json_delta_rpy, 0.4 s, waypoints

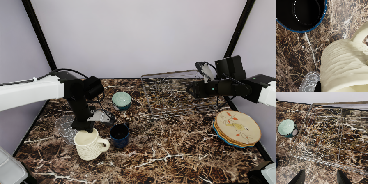R 334 -225 240, 68 41 -61, 38 -91 -19, 48. L 204 211 135, -1 -7 -100, -100 6 1, 6. Camera -179 20 667, 76 -1 -65, -1 -100 0

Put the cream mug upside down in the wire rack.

{"right": {"position": {"x": -5.7, "y": 20.1, "z": 12.0}, "rotation": {"roll": 9.6, "pitch": 15.6, "yaw": -0.8}, "grip": 0.51}, "left": {"position": {"x": -0.5, "y": -40.0, "z": 60.0}, "rotation": {"roll": -16.5, "pitch": -6.4, "yaw": 1.0}, "grip": 0.00}}
